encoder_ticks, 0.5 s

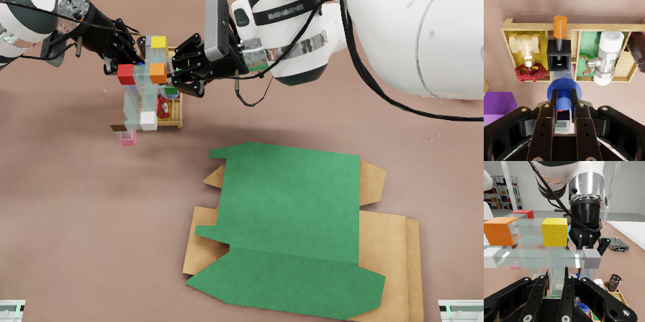R joints 51 39 -7 -94 107 134 -130, 485 142 187, -1 93 -37, 100 2 1, 24. L joints -10 22 -14 -120 -40 147 -82, 547 206 131, 2 -48 -88, 100 4 0, 17. Camera 20 -6 834, 40 -1 -92, -1 -100 1
2628,2497,1967,984,3264,3575,567,24,1935,2298,1885,688,1590,3724,1110,17

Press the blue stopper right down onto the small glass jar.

2630,2489,1965,975,3262,3577,571,0,1977,2275,1882,656,1580,3707,1159,0
